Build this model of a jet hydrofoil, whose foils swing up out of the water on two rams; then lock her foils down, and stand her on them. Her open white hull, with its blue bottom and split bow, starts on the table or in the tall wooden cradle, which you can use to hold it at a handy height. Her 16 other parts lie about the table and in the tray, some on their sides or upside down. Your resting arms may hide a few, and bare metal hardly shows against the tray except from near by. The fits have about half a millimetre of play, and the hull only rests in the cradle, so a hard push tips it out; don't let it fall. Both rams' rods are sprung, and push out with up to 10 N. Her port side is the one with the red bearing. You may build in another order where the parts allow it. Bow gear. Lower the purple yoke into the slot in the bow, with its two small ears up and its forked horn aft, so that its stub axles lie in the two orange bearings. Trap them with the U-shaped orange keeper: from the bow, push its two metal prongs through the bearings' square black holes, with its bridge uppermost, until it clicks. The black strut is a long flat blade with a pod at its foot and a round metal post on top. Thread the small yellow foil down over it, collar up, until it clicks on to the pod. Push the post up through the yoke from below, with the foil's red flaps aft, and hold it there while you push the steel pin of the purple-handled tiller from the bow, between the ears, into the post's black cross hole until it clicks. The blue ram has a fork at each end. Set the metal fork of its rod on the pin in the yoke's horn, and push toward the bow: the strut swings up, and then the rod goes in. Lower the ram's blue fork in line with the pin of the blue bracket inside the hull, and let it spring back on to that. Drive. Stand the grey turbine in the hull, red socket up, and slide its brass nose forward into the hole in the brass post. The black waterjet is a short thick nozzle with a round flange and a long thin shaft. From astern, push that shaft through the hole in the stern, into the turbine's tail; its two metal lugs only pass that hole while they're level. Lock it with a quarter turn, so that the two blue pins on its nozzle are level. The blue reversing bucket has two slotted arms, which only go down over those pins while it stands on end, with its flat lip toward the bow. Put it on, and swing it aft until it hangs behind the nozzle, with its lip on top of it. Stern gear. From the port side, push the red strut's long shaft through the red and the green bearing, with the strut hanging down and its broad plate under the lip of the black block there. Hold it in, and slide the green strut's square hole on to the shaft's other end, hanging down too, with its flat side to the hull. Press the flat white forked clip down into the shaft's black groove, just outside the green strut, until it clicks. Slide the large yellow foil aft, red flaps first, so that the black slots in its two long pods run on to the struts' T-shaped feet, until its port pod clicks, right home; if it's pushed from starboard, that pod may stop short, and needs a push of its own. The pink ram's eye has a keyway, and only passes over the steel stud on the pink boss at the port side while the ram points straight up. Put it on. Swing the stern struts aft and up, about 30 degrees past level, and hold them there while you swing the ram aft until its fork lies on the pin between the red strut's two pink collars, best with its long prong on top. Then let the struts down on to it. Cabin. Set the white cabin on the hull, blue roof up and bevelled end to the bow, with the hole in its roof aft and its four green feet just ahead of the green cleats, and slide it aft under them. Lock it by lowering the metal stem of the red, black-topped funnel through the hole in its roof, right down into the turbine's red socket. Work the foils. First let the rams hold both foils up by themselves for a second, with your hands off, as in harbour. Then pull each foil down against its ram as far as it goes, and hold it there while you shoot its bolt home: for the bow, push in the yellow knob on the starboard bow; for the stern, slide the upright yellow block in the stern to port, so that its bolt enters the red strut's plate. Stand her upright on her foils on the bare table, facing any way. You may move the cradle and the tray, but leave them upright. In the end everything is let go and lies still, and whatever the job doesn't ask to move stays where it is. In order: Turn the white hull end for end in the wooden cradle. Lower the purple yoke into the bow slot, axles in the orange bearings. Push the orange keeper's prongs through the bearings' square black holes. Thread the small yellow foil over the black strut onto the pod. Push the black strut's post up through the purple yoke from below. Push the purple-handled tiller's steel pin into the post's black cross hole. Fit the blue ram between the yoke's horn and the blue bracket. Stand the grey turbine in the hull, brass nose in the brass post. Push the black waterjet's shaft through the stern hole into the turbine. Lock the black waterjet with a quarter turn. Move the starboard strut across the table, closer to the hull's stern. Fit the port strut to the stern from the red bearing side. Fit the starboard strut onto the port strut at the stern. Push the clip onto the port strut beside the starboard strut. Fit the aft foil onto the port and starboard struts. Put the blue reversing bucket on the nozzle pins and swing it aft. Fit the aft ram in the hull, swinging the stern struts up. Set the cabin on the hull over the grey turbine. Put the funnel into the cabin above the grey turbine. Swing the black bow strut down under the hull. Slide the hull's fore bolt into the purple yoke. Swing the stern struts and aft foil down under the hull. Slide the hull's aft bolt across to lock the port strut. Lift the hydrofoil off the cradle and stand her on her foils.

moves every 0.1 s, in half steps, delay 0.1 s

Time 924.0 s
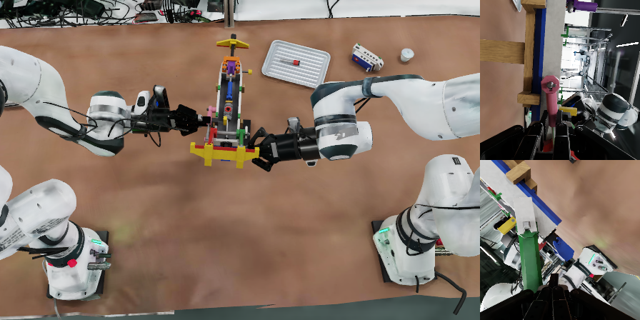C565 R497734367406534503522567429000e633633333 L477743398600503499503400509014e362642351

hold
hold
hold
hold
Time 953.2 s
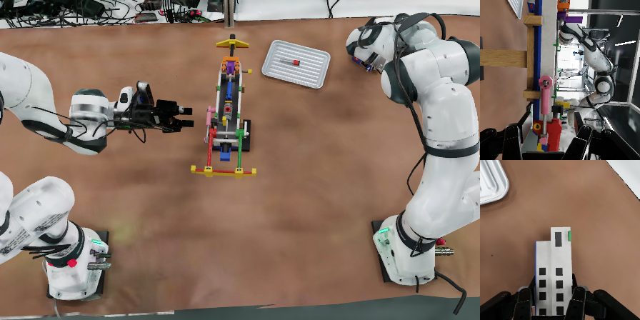C565 R630798507500593537566472570045e612672391 L465739401600503500503400505068e365638342

R499476498 L506448556500488515500
R501466497 L504446559498488516500
R500456496 L504436568498484516500
R501460493 L502448553498488512500
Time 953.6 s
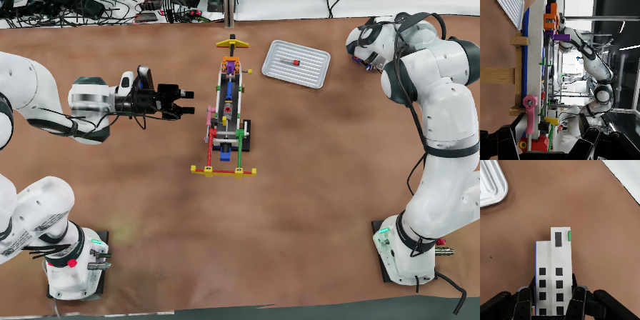C565 R630796509500592538566472570045e612672391 L467732410600508503508400505074e373636335

R494422485 L506436567500484515500
R486386477 L510422582498482516500
R450374456491504504490 L513406605499478520500
R415376433489510509490 L516394614500478522500
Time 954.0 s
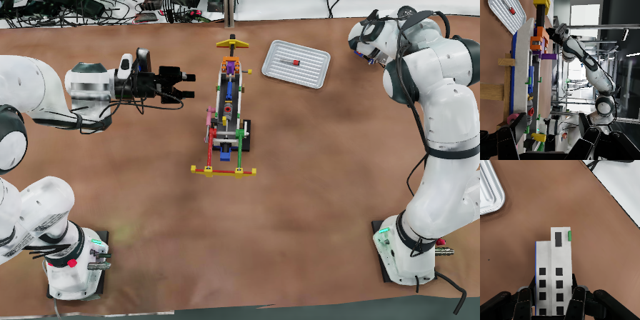C565 R630788511500592540565470570045e611669388 L468723420599515508514401505074e381635327

R399402416486514512490 L519400605499478520500
R400426409486514512490 L517412588499482518500
R415446409485514510490 L510428578498484516500
R452466425487512505490 L502454553496488512500
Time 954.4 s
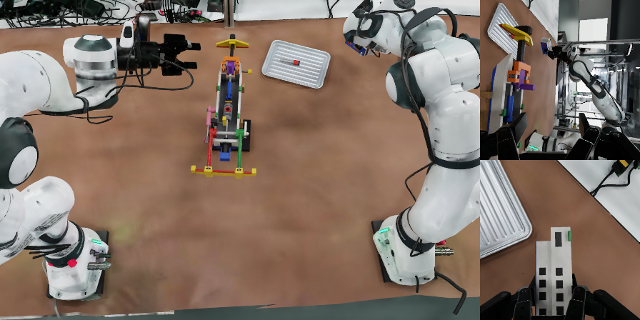C565 R615773506496592538569475568045e608660379 L472709435596523517523403505074e386635322

R458466429487512505490 L505460554497490510500
R453462428487514505490 L513462557496490510500
R440452427488514507490 L521458567496488510500e475502538
R451458433490512506490 L519460553495492504500e474500537
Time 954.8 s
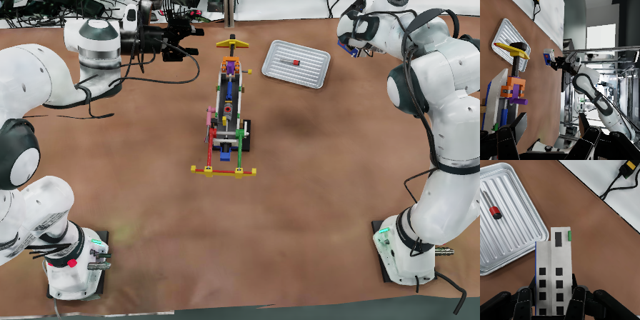C565 R606769501494593535572479566045e606656374 L473704443592531522530405506074e386635323

R446456431490510506490 L527472541495494498500
R447456429488512507490 L532492530495498493500
R441452425486514508490 L541504526493498494500e372520619
R456460434488512507490 L536496520493500488500
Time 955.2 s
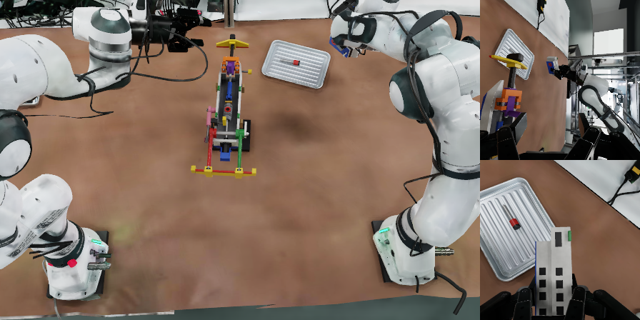C565 R596764497492594534575483564045e605652369 L478702448589536526536407506074e381635329

R453458433490512506490 L523488514491502484500
R450458430490512506490 L509492511492502486500
R442454426488514507490 L499496509497500493500
R458462433489512505490 L499496507
